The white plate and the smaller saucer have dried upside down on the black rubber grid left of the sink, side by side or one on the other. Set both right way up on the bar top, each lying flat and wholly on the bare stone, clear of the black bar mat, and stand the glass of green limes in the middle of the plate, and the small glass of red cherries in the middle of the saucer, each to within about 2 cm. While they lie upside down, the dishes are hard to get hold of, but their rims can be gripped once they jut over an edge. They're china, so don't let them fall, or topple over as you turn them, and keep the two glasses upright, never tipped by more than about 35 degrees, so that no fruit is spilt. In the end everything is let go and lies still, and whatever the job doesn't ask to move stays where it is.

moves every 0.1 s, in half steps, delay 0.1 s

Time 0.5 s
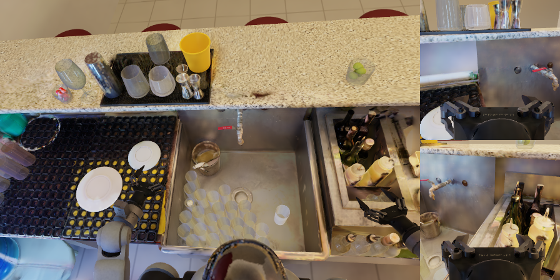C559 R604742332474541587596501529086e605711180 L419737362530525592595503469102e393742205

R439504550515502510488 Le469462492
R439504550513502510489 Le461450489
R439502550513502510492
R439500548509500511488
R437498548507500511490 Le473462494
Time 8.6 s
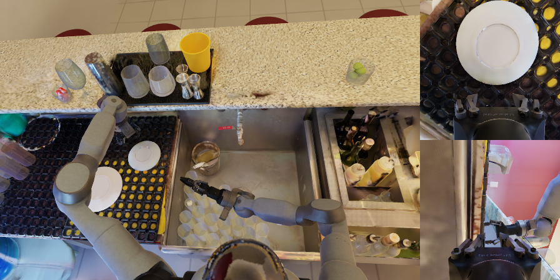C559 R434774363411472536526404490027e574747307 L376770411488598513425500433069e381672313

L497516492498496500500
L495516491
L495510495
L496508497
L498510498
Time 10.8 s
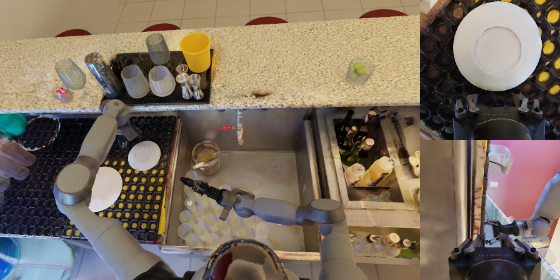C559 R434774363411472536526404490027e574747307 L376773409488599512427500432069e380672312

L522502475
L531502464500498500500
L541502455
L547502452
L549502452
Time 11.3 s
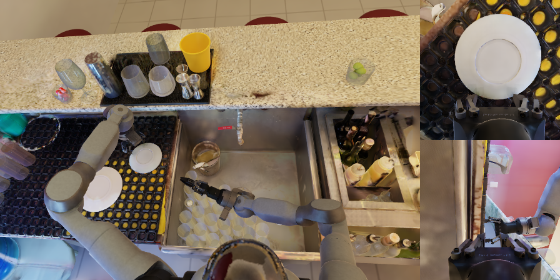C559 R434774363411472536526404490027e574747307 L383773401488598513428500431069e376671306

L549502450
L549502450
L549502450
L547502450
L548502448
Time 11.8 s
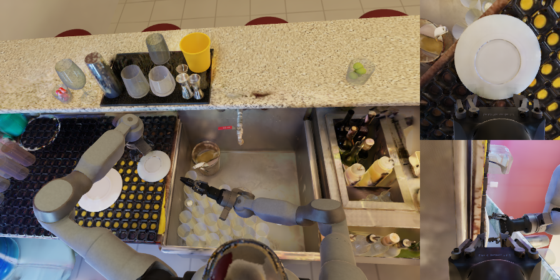C559 R434774363411472536526404490027e574747307 L394773390488598513428500431069e372670301

L533500464
L521500479e501486496
L498488498e506482501
L486474512
L469438534
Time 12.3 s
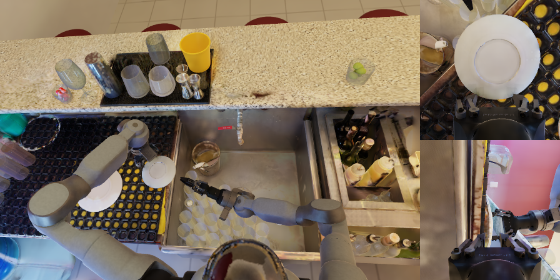C559 R434774363411472536526404490027e574747307 L397772385488599511427499431069e371668299

L459408549
L458390555
L463388547
L478430529e518464504
L492470515e512474502
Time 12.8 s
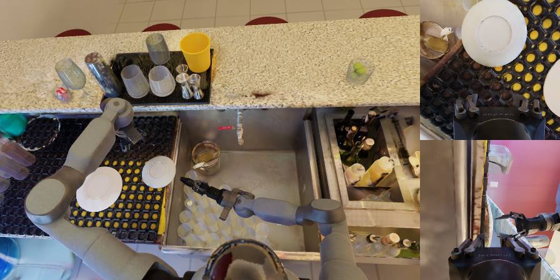C559 R434774363411472536526404490027e574747307 L389750395489599512427500431069e373663300

L496496499
L498496500
L500494502
L500494502
L500496502
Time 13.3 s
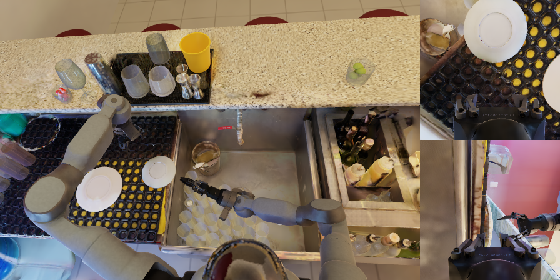C559 R434774363411472536526404490027e573747307 L389750395488599512427499431069e374660300

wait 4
R475496507
R452490514
R447484515
R457484516
R472488516e474510496
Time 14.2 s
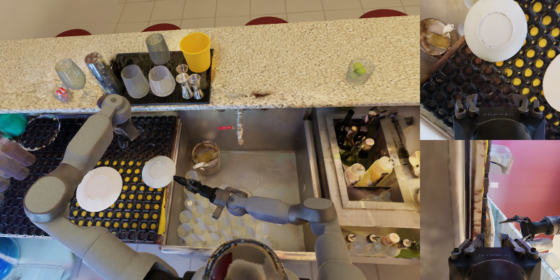C559 R425772365411472536526404490027e567748308 L388750395488599512427500431069e374660300

R480490513e483512492
R491496509
R494500501
R496500499500500500473
R498500500500500500473
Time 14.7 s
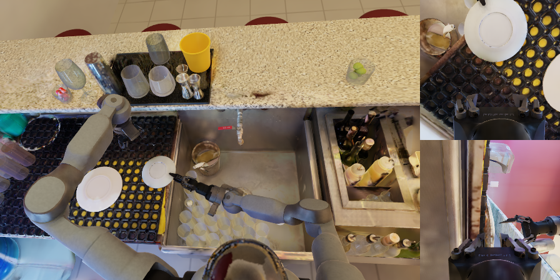C559 R422771367411472536526404490017e564749308 L388750395488599512427500431069e374660300

R500500500500500500484
R500500500500500500495
R500500500500500500495
R500500500500500500495
R500476500
R500450500
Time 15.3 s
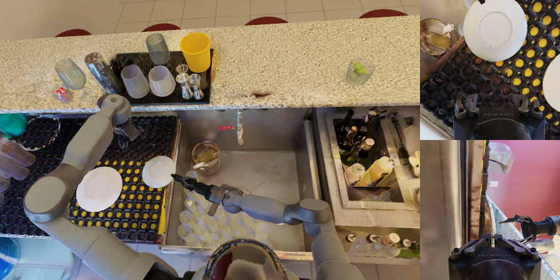C559 R421770367411472536526404490006e565748309 L388750395488599512427500431069e374660300

R495416520488496498495
R490396541475494494500e535466523
R498374546468494498500e538466519
R507362539467496504500
R515372524467498504498
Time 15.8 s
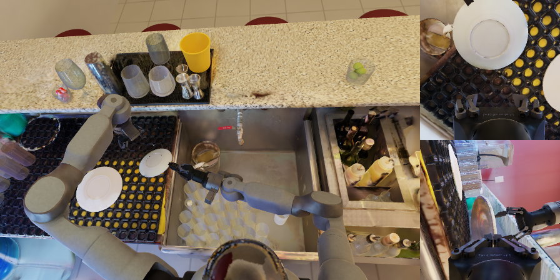C559 R421749375409487538521403515004e572742312 L388750395488599512427500431069e374660300

R524380517465500503498
R515420506481498503498
R504456499
R500490498e499508496
R500494498e499508494
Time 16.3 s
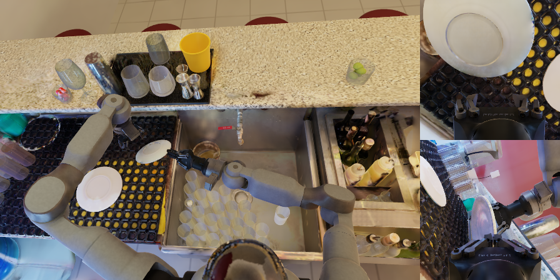C559 R424735378408493539521407530004e577736315 L388750395488599512427500431069e374660300

R500490500
R500488500
R500490500
R500494500
R500496502
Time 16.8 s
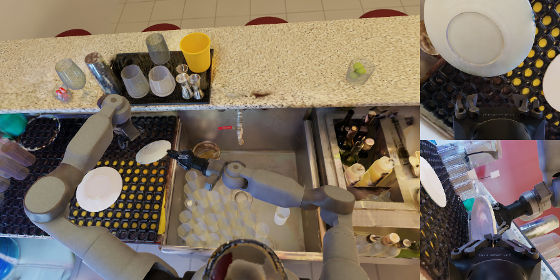C559 R424735378408492539521407530004e577737314 L388750395488599512427500431069e374660300

hold
hold
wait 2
R514474502488502500498
R528448504476504501498
R528436504479502503498
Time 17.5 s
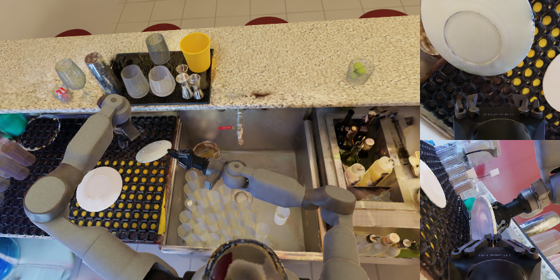C559 R426731378409496542522410539004e579736314 L388750395488599512427500431069e375659300

R531438498479502505498 Le510480501
R539444497473504502498 Le512476502
R535448495477504503498
R539444493479506505498
R546450490475506505498
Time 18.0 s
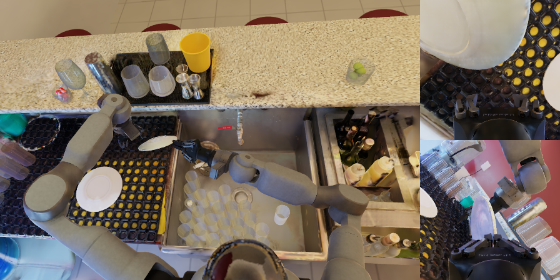C559 R435717378411502546527422556004e585734313 L389749395488599512427500431069e376657300

R542454492479506505498
R544454490479506505498e518508486 Le512476502
R550456487475506507498 Le514474502
R546458488479508507498
R548460488481508507498
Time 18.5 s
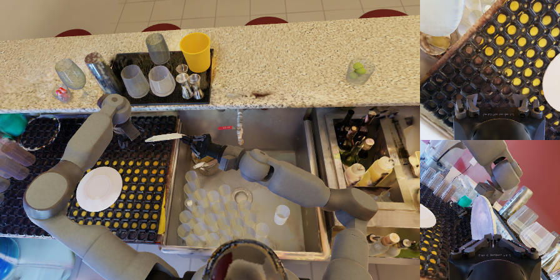C559 R447706377414508551536437569004e590735310 L388750395488599512427499431069e377655300

R555460485477508509498
R552464491479508507498
R552464489481510507498
R558464488479512509498e540478489 Le512482502
R554466489481510509498e561444496 Le512480502
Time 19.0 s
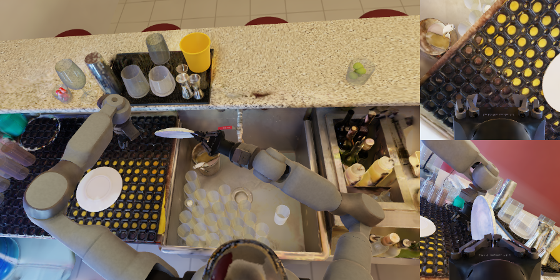C559 R460697374418513556547457578004e596733307 L389750395488599512427500431069e377654300

R557468494483510508498
R562472492481512507498
R555476493485512506498e560434486
R557474496485512508498e553442481 L493502493500496500500
R563476497479514509498 L482504487500492500500
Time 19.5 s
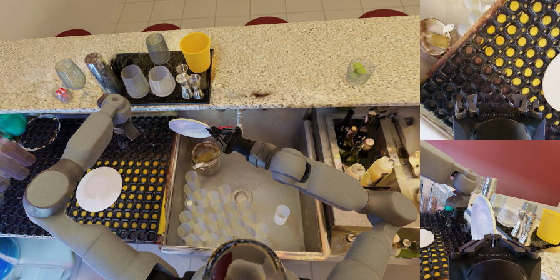C559 R474690373423516562558476578004e610720304 L388750395488599512428499431069e378652299

R557476500485514508498 L482504487500494500500
R555474499486514510498 L468504480500488500500
R563480501480514513498e539472469 L455506472500482500500e489492476
R554480503484512510498e538464471 L461506474500486500500e493490481
R555480510484514510498 L461506472500486502500
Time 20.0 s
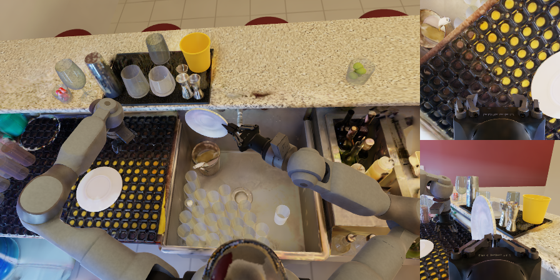C559 R489685373430520568569495572004e618713298 L380751390486599510436499424069e375652295

R563482511480518515498 L454506469500482500500
R549484509486514510498 L463506475498486500500
R547488512486514512498e530460472 L461506474500486500500
R556494518479518517498e535452466 L452504469502482500500
R570492532477524517498 L439510459500478500500e486498470
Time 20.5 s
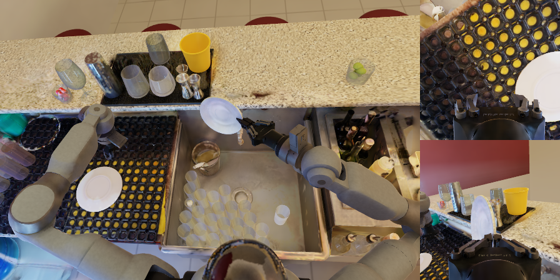C559 R502681376437523574578517561004e624707292 L369752383485598509447500415069e371654290

R560494534477524519498 L443510462498478500500e491494475
R551496539479524521498 L440506464500476500500
R545498541479522521498e507484495 L440506464500476500500
R536506543479522523498e501486504 L439510461500478500500
R534508547481522524498 L440506464500478500500e491496475
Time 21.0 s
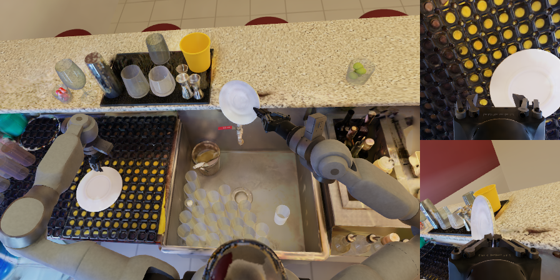C559 R515681386449529581582543537004e626704291 L355754373484599505465499406069e367656282

R522516547479522523498 L439508461500476500500e495492477
R516518549480520526498 L436506463502476502500
R506520547480520526498 L438506463502478500500
R503524549480522526498 L439508461500478500500e495498481
R493524548482520528498e462532539 L438506463500476500500e500490488
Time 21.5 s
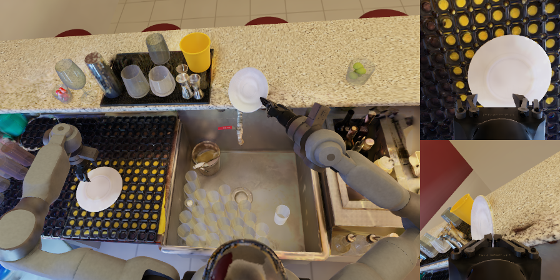C559 R519685398459533585575566511004e621706297 L340757363484599502484499401069e364658276

R492528545482518528498e459536537 L436504463500476502500
R490528545482520528498 L436504463500476502500
R488524545484520528498 L439508461500476500500
R482526542486518528498 L439508461500478500500e501494492
R482532540486520528498 L439508461500478500500e505488497
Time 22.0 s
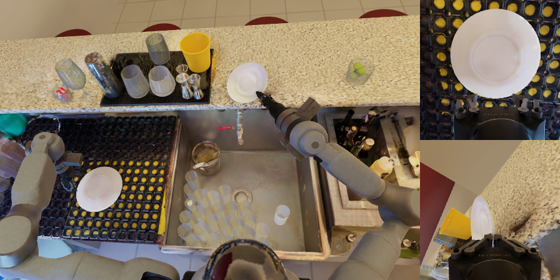C559 R517692409466537586555582487004e611713306 L326759354484599498504499400069e363659273

R479532537486520530498 L435508461500476502500
R475532537486520530498 L436512465502476502500
R485520522492510517498 L463510479502486500500
R485516518494508513498 L480524487500490500500e505496511
R487516522493512519498 L485534492500490500500e505498519
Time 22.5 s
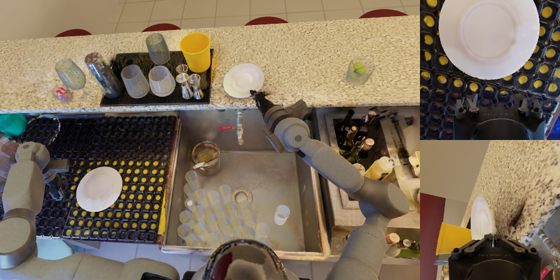C559 R513698416470539587533590471004e601719312 L315762348484599497519500402069e362660272

R483518522493512519498e460528515 L480538485498490502500
R490510513497506510498e473520508 L487520492
R490506511497506508498 L494518497
R492504513499508510498 L498518502502498502500
R490508511499506510498 L498522500
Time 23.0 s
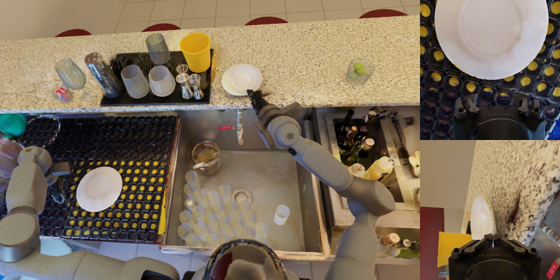C559 R510702420473540587520591464004e595723314 L312769346483599495524499403069e363661275

R493508509499504508498 L500518498500498500500
R497502510499504506498 L498516498e505498511
R497498508499504504498e477518503 L498512500e504496513
R497500508499504504498e475522503 L494508497500498502500
R493504507499502506498 L496508499
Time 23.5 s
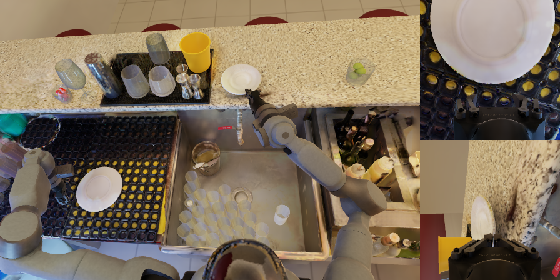C559 R509703421474541587514591461004e591726315 L313773346484599495525499403069e363661276

R495506507499502506498 L496510499
R499500506 L498506502
R499496504 L498504500
R500496502 L498504498
R500496502 L498504500
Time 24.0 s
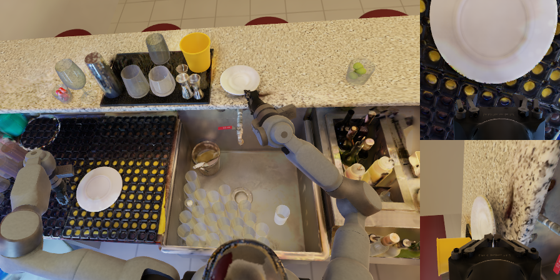C559 R508704422474541587511591460004e589727315 L313773346483598495525499403069e363662277

L498504500
L498504498
L498504498
L498504498
L498504498
L498504498
L498504498
L498504498
L498504498
L498504498
R500508500 L498504498
R500518500 L498504498
R500522500 L498504498
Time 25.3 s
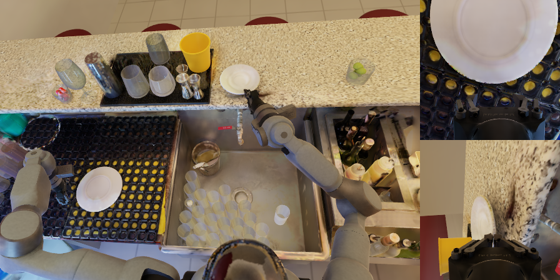C559 R508705422473540588511591461004e589729314 L312773346483598495525500403069e363662277

R502522500 L498504498
R502514500e487524494 L498504498
R500512500e483524494 L498504498
R496510497 L498504498
R496510497 L498504498
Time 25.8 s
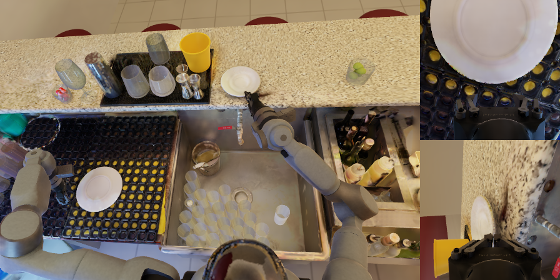C559 R508708423474540588511592462004e588732313 L312773346483598495525500403069e363662277

R498510498498500500514 L498504498
R498508498498500500514 L498504498
R498508498498500500511 L498504498
R498508498 L498504498
R498508498 L498504498
